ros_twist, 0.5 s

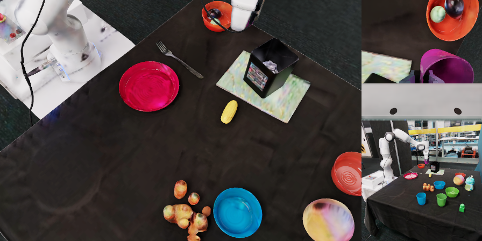R 431 366 144, -4 11 -99, -35 93 11, 4. Camera 749 -270 775, -31 34 -89, 74 67 0

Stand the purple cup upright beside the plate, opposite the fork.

twist: {linear: {x: -0.020, y: -0.144, z: -0.005}, angular: {x: -0.03, y: -0.04, z: 0.59}}
gripper: {position: 0.000}
